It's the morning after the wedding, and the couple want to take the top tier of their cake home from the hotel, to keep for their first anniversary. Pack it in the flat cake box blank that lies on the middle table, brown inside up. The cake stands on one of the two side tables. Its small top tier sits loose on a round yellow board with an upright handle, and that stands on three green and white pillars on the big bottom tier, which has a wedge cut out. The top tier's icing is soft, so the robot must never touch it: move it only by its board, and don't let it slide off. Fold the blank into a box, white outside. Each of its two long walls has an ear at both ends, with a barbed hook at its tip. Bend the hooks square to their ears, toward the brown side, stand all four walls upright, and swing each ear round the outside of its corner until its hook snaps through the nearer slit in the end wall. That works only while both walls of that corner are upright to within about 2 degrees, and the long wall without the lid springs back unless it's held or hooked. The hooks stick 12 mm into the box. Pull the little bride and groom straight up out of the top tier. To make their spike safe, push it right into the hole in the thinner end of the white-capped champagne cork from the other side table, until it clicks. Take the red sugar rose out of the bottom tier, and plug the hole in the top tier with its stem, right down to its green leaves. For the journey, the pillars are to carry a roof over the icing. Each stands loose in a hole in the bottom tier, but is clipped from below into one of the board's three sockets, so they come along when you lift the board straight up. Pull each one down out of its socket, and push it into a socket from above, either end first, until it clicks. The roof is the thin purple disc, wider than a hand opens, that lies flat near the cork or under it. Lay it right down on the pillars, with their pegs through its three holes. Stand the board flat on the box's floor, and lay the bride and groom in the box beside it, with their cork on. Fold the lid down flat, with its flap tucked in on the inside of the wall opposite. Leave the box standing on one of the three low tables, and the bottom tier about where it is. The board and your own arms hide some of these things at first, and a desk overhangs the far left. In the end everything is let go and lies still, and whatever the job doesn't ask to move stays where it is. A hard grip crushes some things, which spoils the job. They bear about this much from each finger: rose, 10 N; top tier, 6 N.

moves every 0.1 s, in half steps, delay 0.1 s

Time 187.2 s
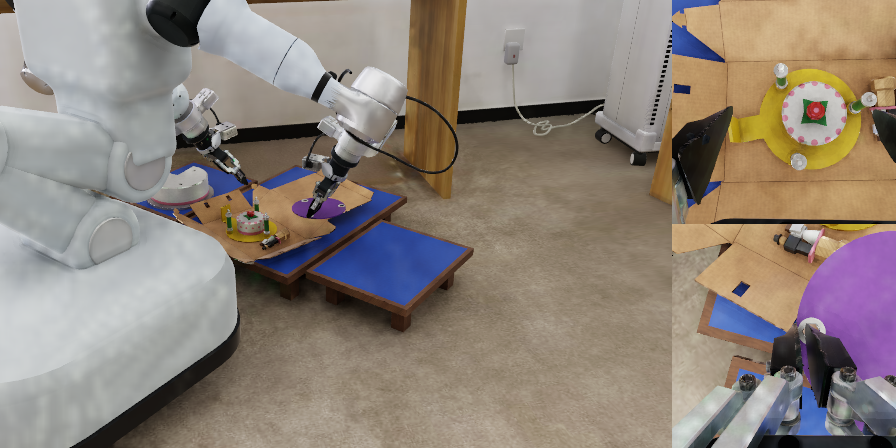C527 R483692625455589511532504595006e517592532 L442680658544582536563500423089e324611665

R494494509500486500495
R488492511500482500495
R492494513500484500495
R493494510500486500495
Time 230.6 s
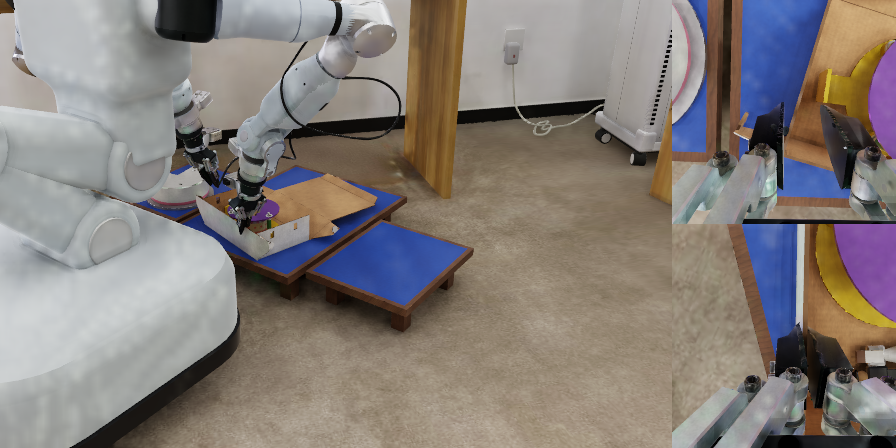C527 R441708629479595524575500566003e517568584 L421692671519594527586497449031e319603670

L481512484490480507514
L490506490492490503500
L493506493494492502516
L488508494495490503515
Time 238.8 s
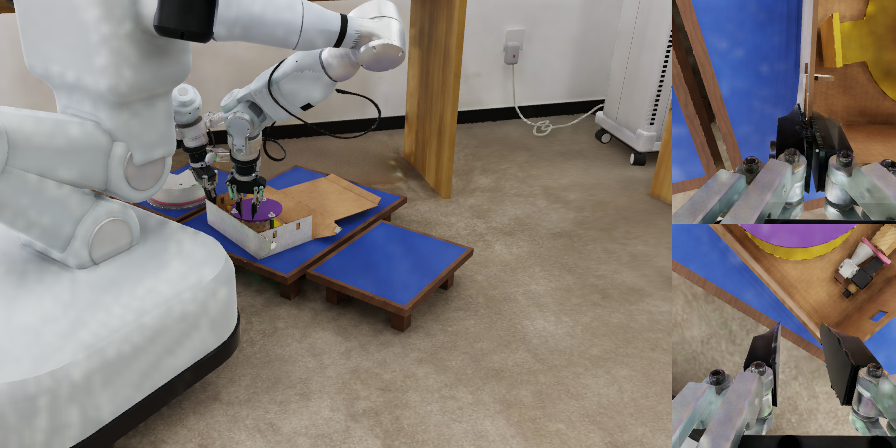C527 R448694625496597522599507487026e522572569 L422706670517598513565499424005e328593681

R500498493495536503500 L493506500
R504500492495536503500 L493506500
R501500494495536503500 L493506500
R504502492494536502508 L493506500
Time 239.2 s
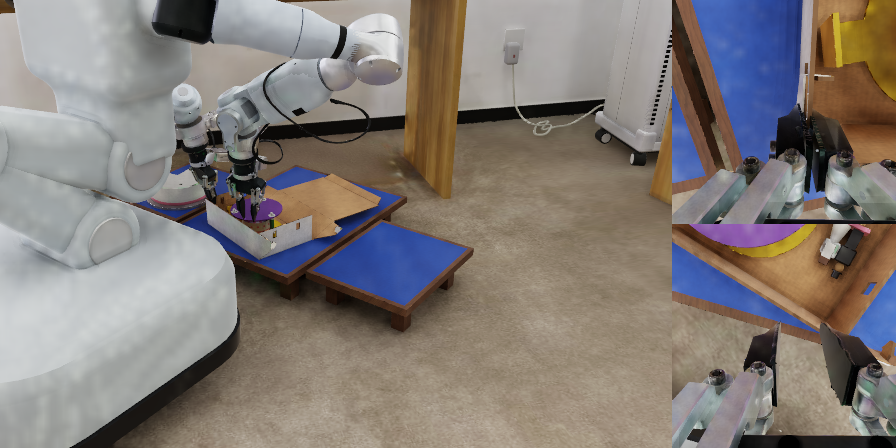C527 R449694623499598519592508461026e521578566 L422706670517598513565499424005e328593681

R503502493495536503508 L493506500
R504504495495536503510e492532481 L493506500
R505504494494536502506e492534481 L493506500
R503506493494538502508 L493506500
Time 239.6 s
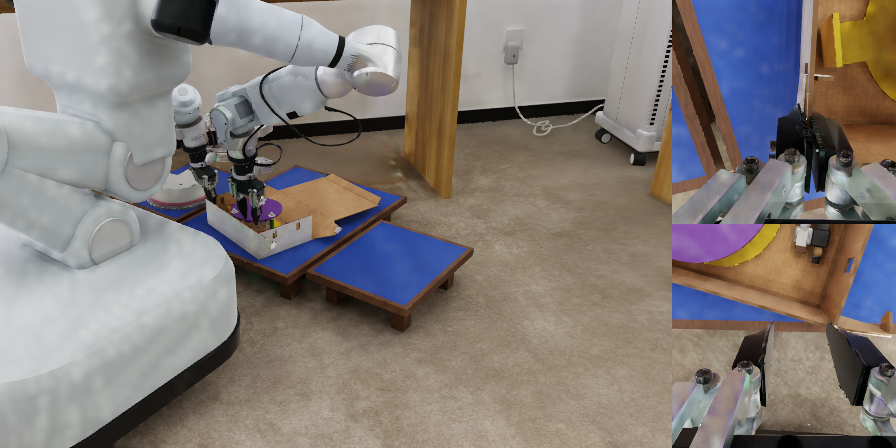C527 R451695621503599514578507438038e520582564 L422706670517598513565499424005e328593681

R503506493495536503506 L493506500
R504506495495536503508 L493506500
R508506494494538502505 L493506500
R505506494494536502508 L493506500
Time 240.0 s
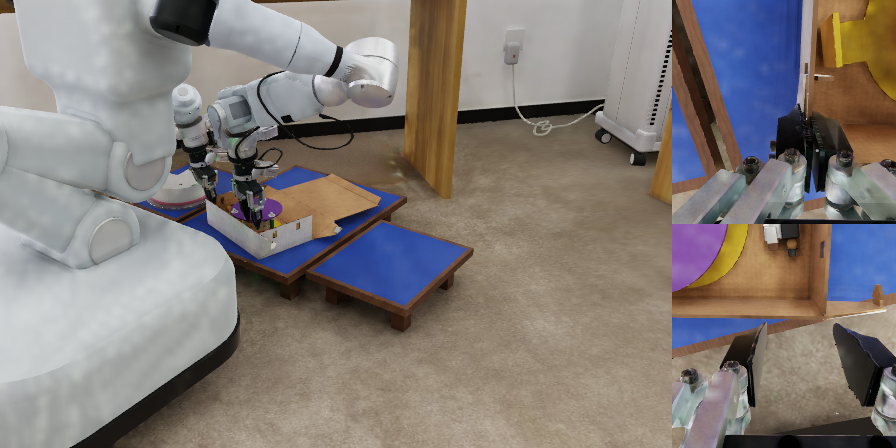C527 R453696619504599509559505419046e519587562 L422706670517598513565499424005e328593681

R504506495497536502506 L493506500
R504506495497536502508 L493506500
R504508492494536502505 L493506500
R507508493494536502508 L493506500
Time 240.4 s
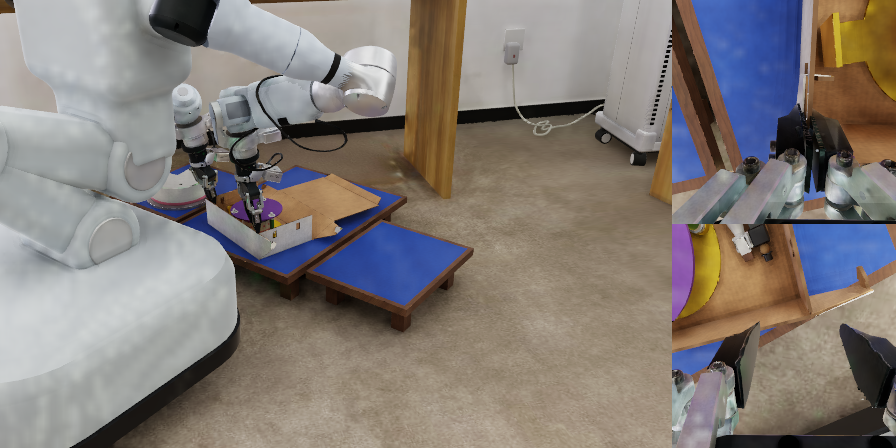C527 R454698618505600504535502407055e517591560 L422706670517598513565499424005e328593681

R505506494495536503506e488532476 L493506500
R502504496497522502500e491524480 L493506500
R500502500498508501500 L493506500
L493506500
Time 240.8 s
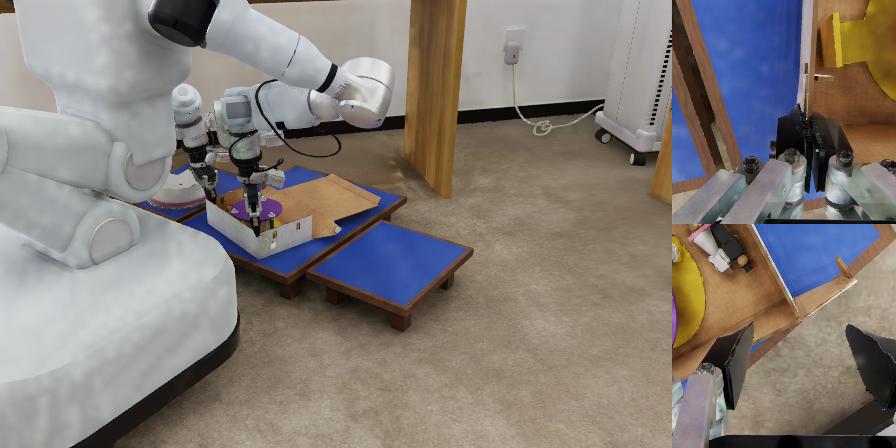C527 R455698616504600501520500402061e516594558 L422706670517598513565499424005e328593681

L493506500
L493506500
L493506500
L493506500
L493506500
L493506500
L493506500
L493506500
L493506500
L493506500
R504520502 L493506500
R507540507500504500500 L493506500
R508552504 L493506500
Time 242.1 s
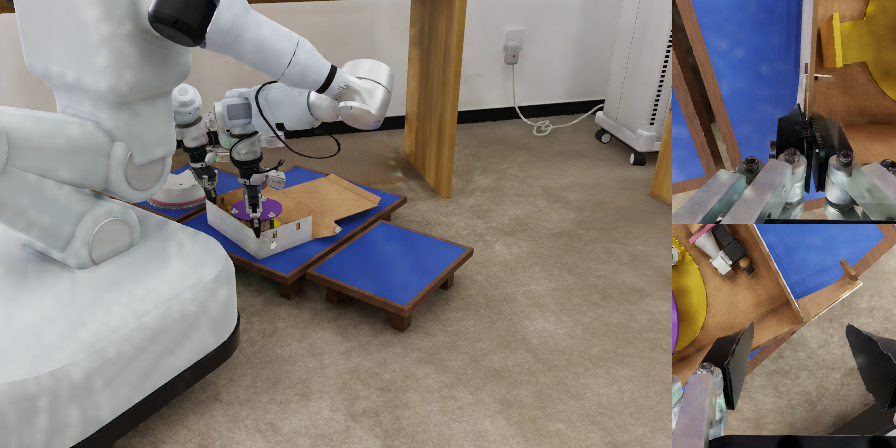C527 R456702617504600501519500402061e515596557 L422706670517598513565499424005e328593681

R504550502 L493506500
R502532499e484528484 L493506500
R503514500e488522484 L493506500
R503504505500498500500 L493506500
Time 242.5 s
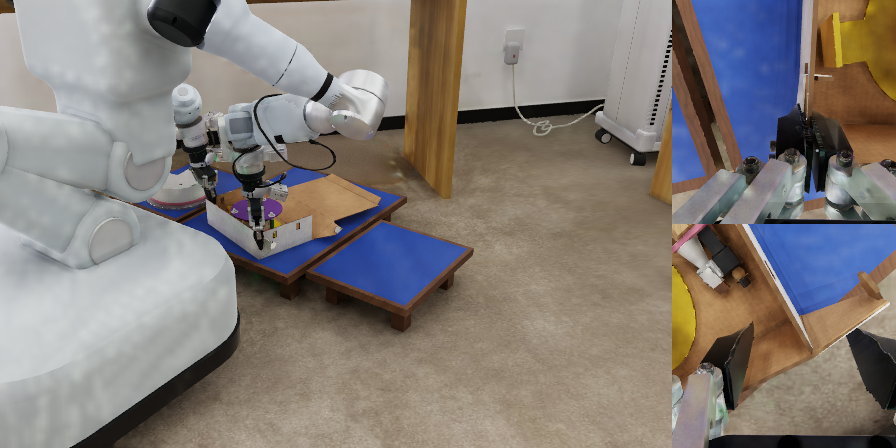C527 R456708618504600501518500402061e513600556 L422706670517598513565499424005e328593681

R512500506502492499492 L493506500
R511498505500486500492 L493506500
R513496501500480500485 L493506500
R514496500502474499489 L493506500
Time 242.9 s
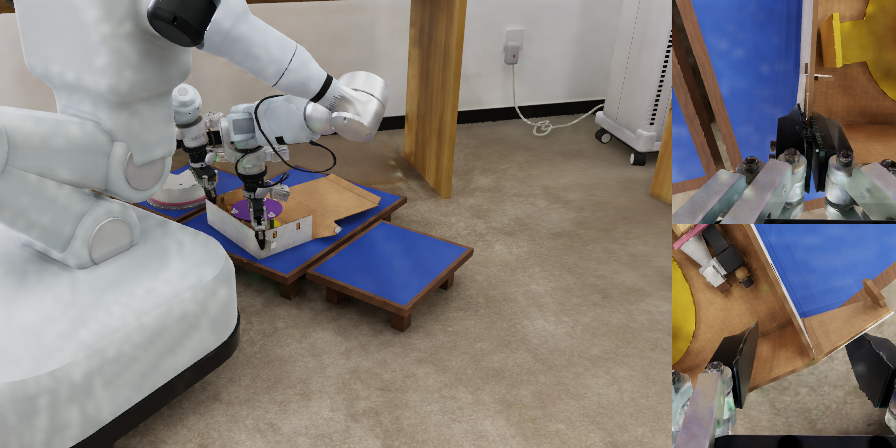C527 R457708618503600501527500404051e513599556 L422706670517598513565499424005e328593681

R517498503502470499483 L493506500
R515498504502468499488 L492506499
R517498507502466499485 L492506499
R515498507502466499490 L492506499
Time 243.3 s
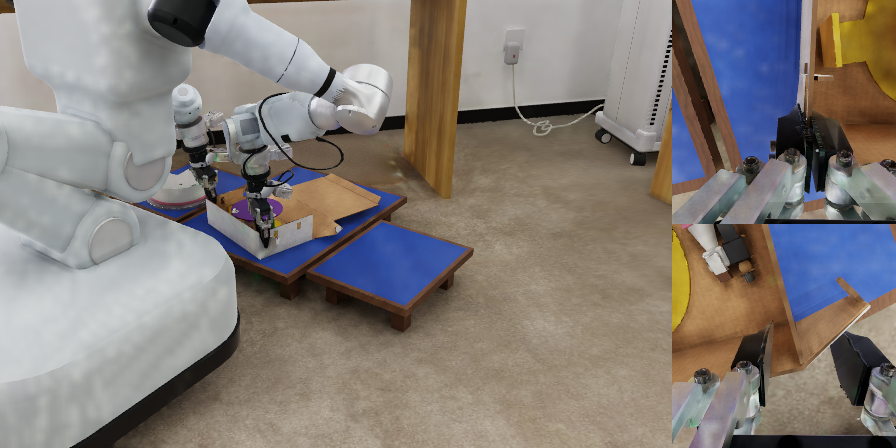C527 R459708618503600502549500413032e515596556 L422706670517598513565499424005e328593681

R515498511502472499488e506490498 L492506499
R512498511502476499492e504492499 L493506497
R509498513502484499488 L493506497
R506498515502488499491 L492506499
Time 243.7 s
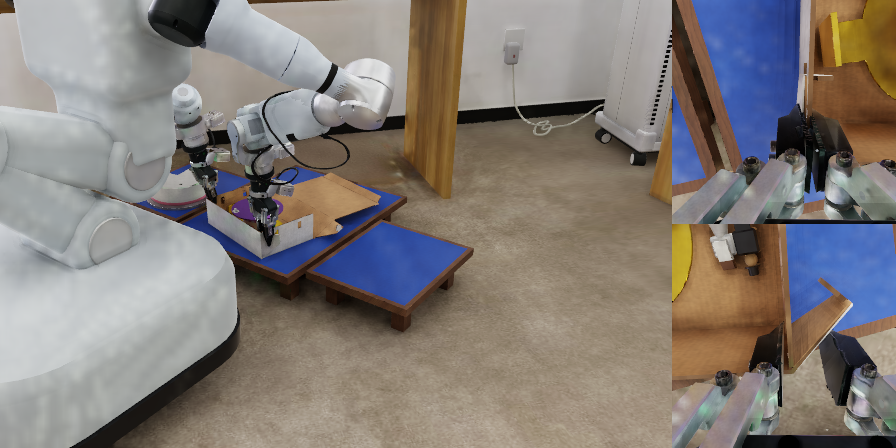C527 R460708619503600502563500422019e516594556 L422706670517598513565499424005e328593681

R505498514502494499489 L490506497
R504498512502498499492 L490506497
R504500509502498499494 L490506497
R506500505 L490506497
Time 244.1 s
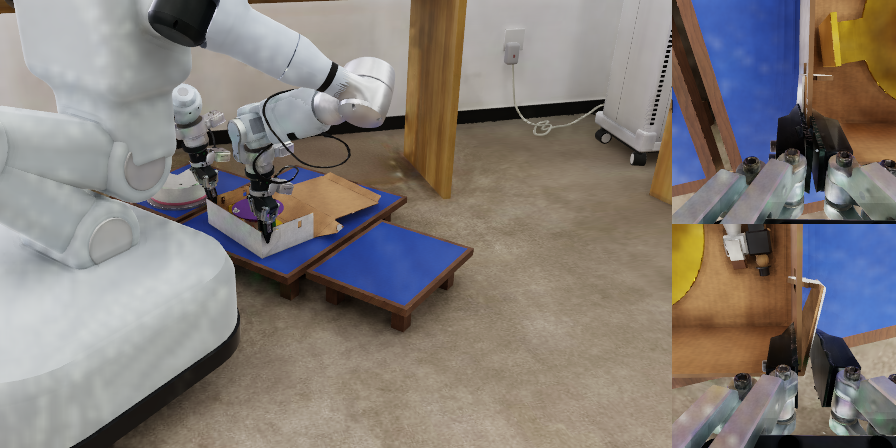C527 R460708621502600503565500424008e516594557 L422706670517598513565499424005e328593681

R508498504502500499493 L490506497
R508498504502500499493 L490506497
R508498501 L490506497
R507498503 L490506497
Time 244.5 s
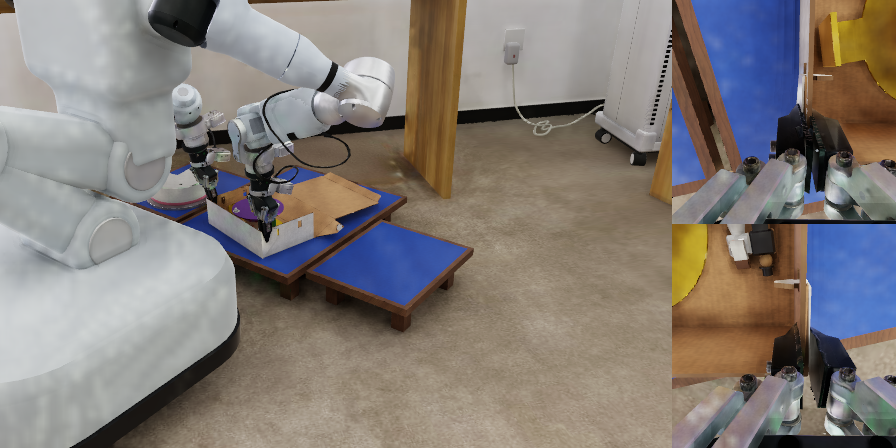C527 R460708621502600503565501424006e516594558 L422706670517598513565498424005e328593681

R507500503 L490506497
R506502501 L490506497
R506504501 L490504497
R504506502 L490504497
R504508502 L490504497
R503508500 L490506497
R503508500 L490506497
R503506500 L490504497
R503506500 L490504497
R503506500 L490504497
R503508500 L490504497
R503508500 L490504497
R503506500 L490506497
R503506500 L490504497
R503506500 L490504497
R503506500 L490506497
R503508500 L490504497
R503508500 L490504497
R503506500499500498522 L490504497
